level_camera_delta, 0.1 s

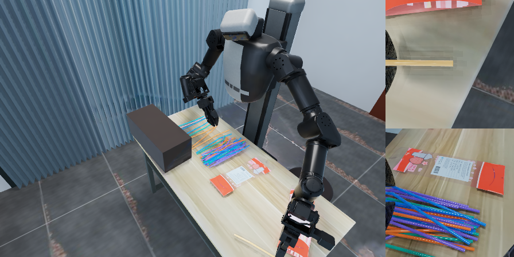R 129 811 990, 40 76 -51, -58 64 50, 18. L 337 969 338, -19 94 -29, -51 -34 -79, 6. Camera 997, 0 65 76, 100 0 0

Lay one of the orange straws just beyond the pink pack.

R500500500500500500501 L500509501500500500512
